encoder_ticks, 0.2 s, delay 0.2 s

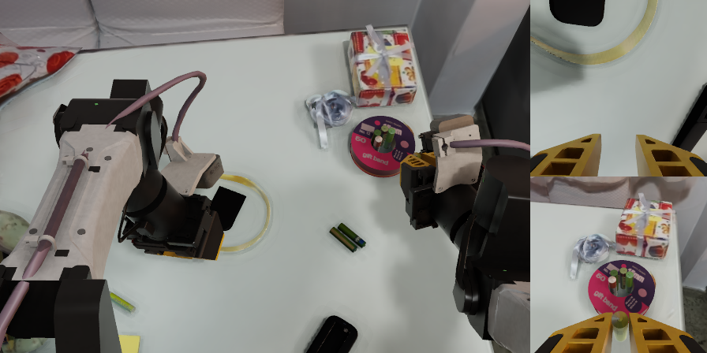R joints -10 89 34 28 -18 -10, 415 -196 109, 88 18 -44, 19 -98 0, 9. L joints -5 113 87 -72 21 16, 333 89 83, -15 -34 -93, -31 -88 37, 22. Camera 60 32 786, 46 -4 -89, -9 -100 0
1939,3064,2436,2362,1838,1939,9,1988,3334,3041,1229,2290,2226,22

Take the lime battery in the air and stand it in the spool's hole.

1944,3067,2433,2371,1852,1947,4,2017,3221,2892,1336,2061,1730,22
